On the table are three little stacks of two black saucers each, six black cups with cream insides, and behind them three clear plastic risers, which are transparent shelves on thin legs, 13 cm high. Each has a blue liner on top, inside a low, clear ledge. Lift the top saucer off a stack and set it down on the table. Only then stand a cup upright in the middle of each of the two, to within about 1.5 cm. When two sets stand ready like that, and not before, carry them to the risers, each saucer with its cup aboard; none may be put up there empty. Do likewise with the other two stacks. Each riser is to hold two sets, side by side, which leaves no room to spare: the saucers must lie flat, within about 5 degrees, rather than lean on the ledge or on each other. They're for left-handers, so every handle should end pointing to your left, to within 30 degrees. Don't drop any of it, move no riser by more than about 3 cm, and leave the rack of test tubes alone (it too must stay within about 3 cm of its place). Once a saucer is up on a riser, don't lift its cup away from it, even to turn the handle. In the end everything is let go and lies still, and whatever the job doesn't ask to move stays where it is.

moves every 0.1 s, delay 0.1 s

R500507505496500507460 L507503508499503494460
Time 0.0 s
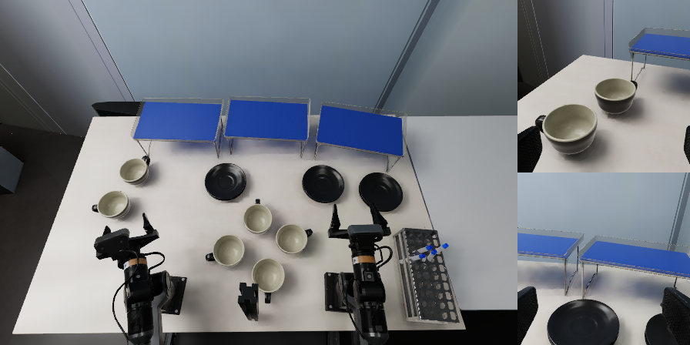C558 R569685338499504600600495501100 L404694330465522591593499537100

R500513511492501514460 L514505515497507488460
R500522515487502518460 L520509522494509483460
R500526516485503519460 L524509525493511482460
R500528515485504518463 L526510525493510482463
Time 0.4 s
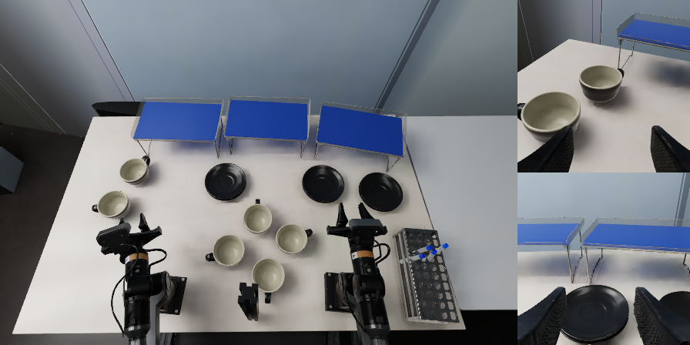C558 R569692342499519598599510499038 L409698336475534591595488530036

R500529514485504517479 L527512525492510482480
R500529512485505517493 L528514524491509482494
R500530511484506517500 L530515523490508482500
R500532510484507516500 L531517522489507482500
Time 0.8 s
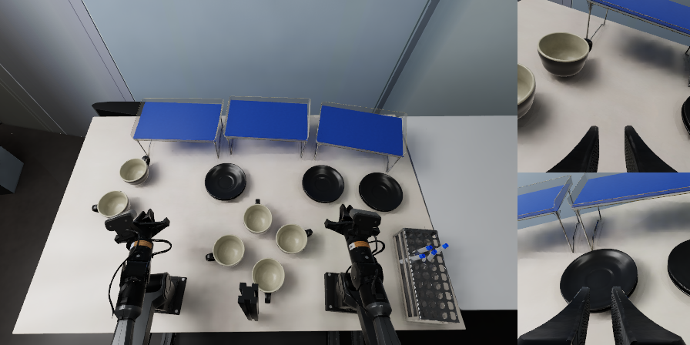C558 R569705345499539592596527489017 L417704343493548588593472523017

R500532509485507516500 L532520521488506483500
R500531507486508515500 L532522519487505483500
R499531506486509515500 L533524518487504484500
R499519505491506510500 L523515513492502489500
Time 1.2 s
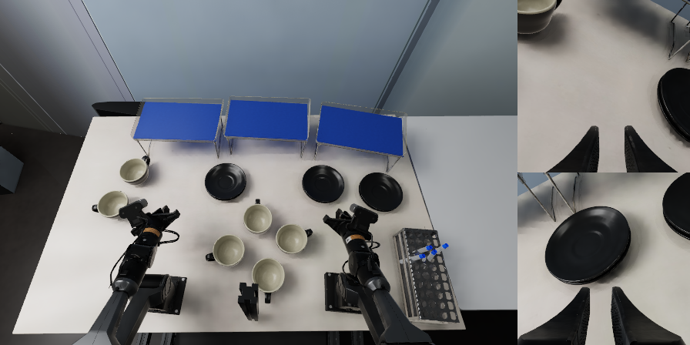C558 R569717345500558581587540472017 L427713348508562578588459523017

R499516505493506510500 L524516511492501489500
R498517505493507511500 L527520511490501489500
R499514505495506510500 L523517509491501490500
R499509508498509512500 L524518509491500489500
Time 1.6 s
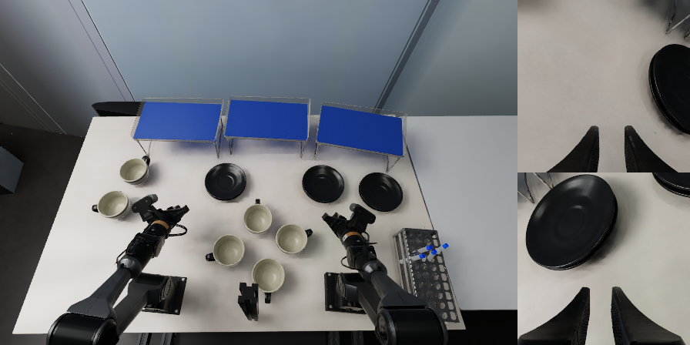C558 R568724345498567575580546461017 L434720351516569570584453527017

R498507510499511514500 L528522509490499487500
R498504512501514517500 L530519510492496484500
R498500514503516519500 L529513511494494482500
R497498515505516520500 L525505512497493481500
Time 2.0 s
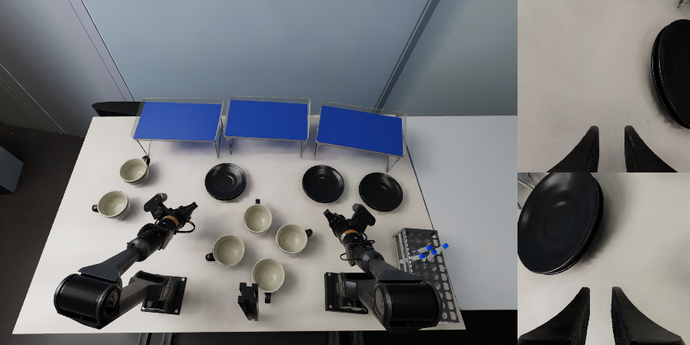C558 R567727347498568573564557449017 L442728353524574563574444538017

R496498515505515520500 L524500514499491480500
R495497515505514520500 L523498513500491480500
R495498514504514520500 L522498513500490481500
R496498514504514520500 L521497513499489480500
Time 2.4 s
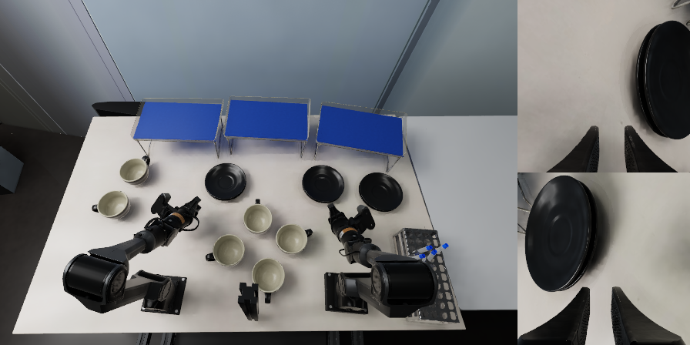C558 R566728350496566575540570441017 L448729356532569565556431546017

R496498514504514520500 L520497514499489480500
R496498514504513519500 L518498514499490482500
R496499514504512518500 L516498513499492484500
R497498511503507512500 L511498510500495490500
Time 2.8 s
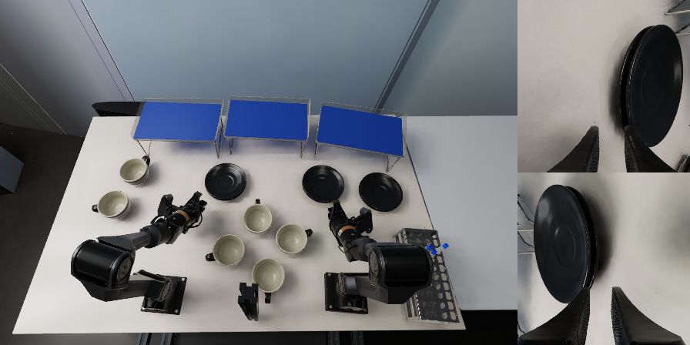C558 R565728353495563577514577438017 L453729360537564568535423553017

R498499511503504507500 L510500509501497494500
R498501511502502504500 L509502508501499497500
R499502511502502503500 L507503508
R499502512 L506503508
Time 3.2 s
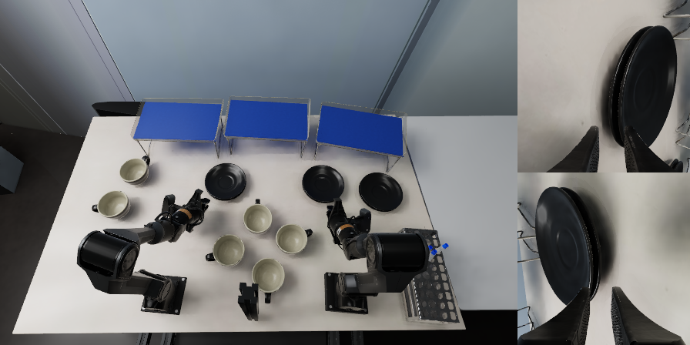C558 R564729355493562578506578438017 L455730362537562569529421555017

R500502512 L506503508
R500503512 L507503508
R500502510 L506501507
R500500508 L505500505
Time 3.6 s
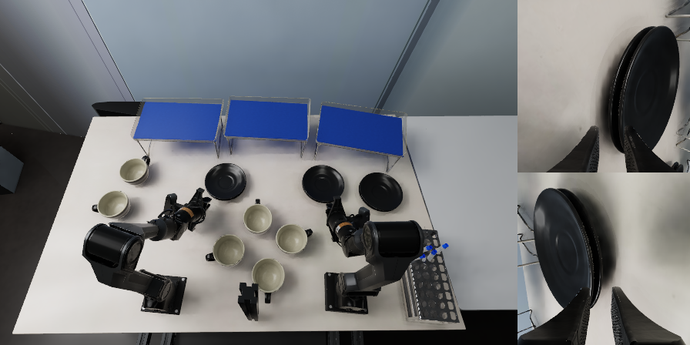C558 R564731357493562578504579438017 L456731364537562569529421555017

R500499506 L504499504
R500498504 L503499503
R500498504 L503499503
R500498504 L503499503
R500499504 L503499502
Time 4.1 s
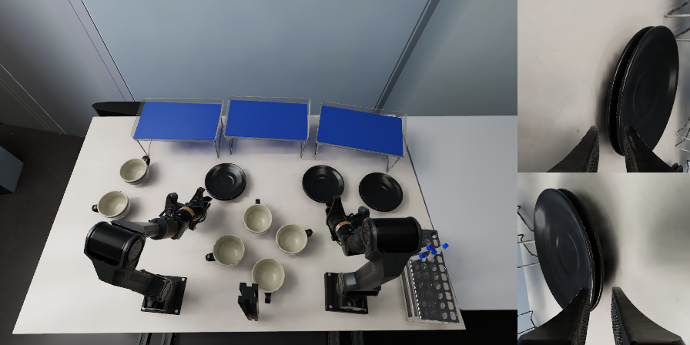C558 R564731358493561579504579439017 L457731364538561569529421554017

R500499502
hold
hold
hold
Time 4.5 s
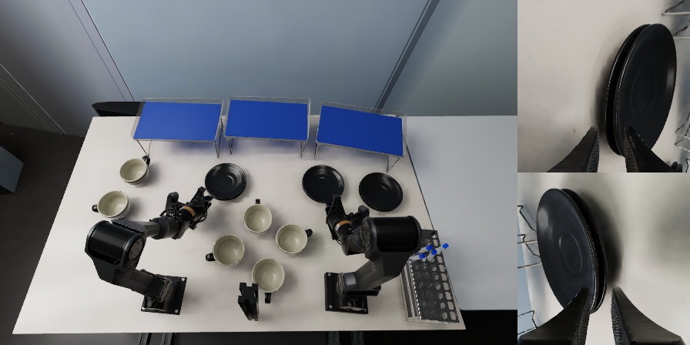C558 R564731359493561579505579439017 L457731365538561569530421553017

R501500504 L502501503
R501501508 L505501506
R500503510 L506502508
R500506509 L506503508
R500507509 L505505508
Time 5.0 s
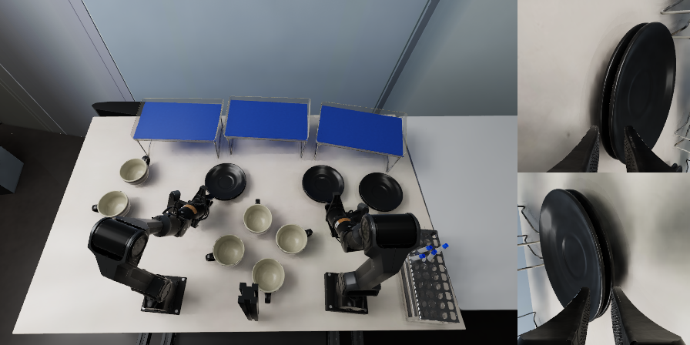C558 R564731362493561579505579439017 L459732367538561569530421553017

R500506509 L505506508
R500505509 L505505507
R500505508 L504504506500500499500
R500503506 L503503505
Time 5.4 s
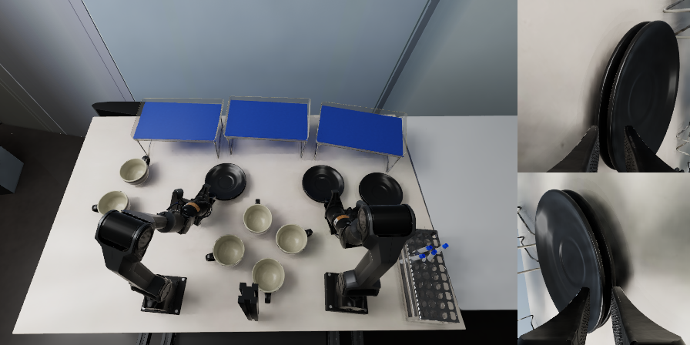C558 R564733365493561579505579439017 L460734369538561569530421553017

R500502505 L502501504
R500501503 L502500503
L501500502
R500501501499500500484 L501501501499500499484
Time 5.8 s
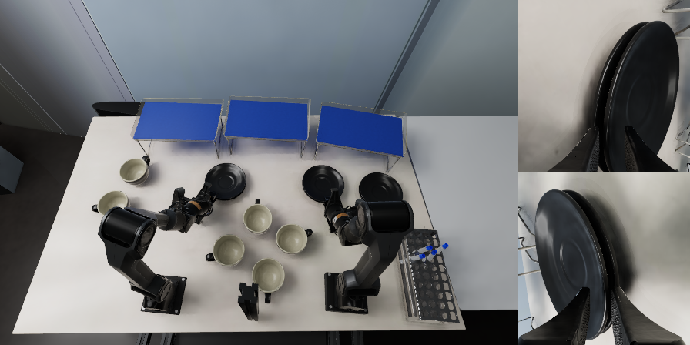C558 R564734366493561579505579439017 L461734371538561570529421553017

R500501501499500500484 L500501500499500499484
hold
hold
hold
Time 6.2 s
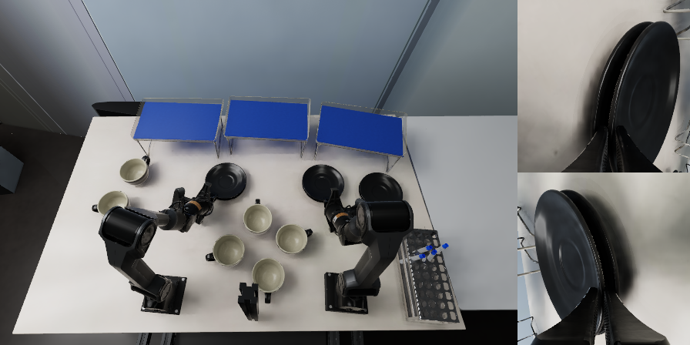C558 R564734366493561579505579439005 L461734371538561569529421554005

R500489500501500500496 L500488501501500499496
R500478501503501500496 L501477501503499499496
R500468501504501500496 L500466501504499498496
R499459504507501501496 L500458504506499497496
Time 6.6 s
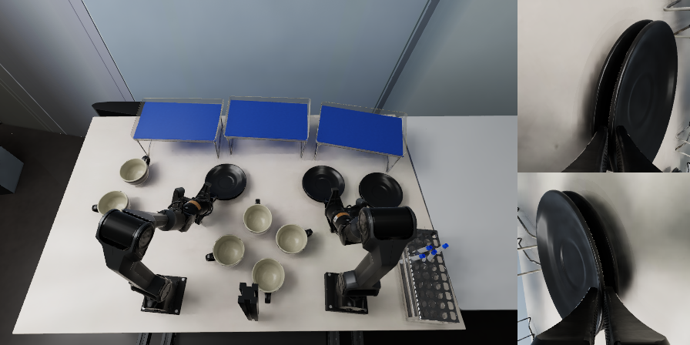C558 R564731365494563578506578437005 L461731369538562568529422555005

R499467506507501501496 L502465506506499497496
R499477507506501501496 L503475506505499497496
R499485507505500501496 L502483505504499498496
R499487507505500501496 L503486505504500498496
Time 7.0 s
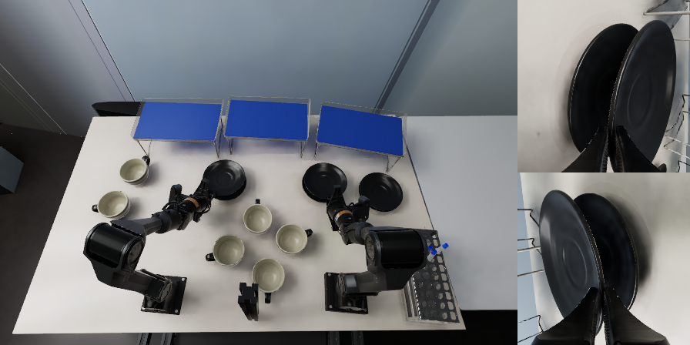C558 R564726364495562578505578438005 L460726370538561569528421554005

R499487508506500501496 L503486506505500498496
R498486508507500501496 L504485506505500497496
R498488507506500501496 L503487505505500497496
R499491506505500500496 L503490504504500498496
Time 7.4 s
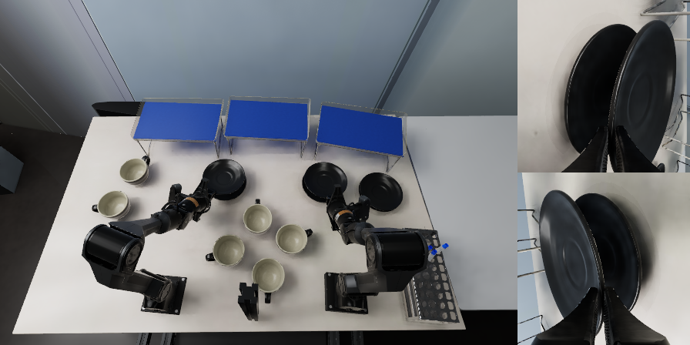C558 R564724365495560580504580440005 L461724370538560571528420553005

R500495504 L502494503
R500497502 L501497501
hold
hold
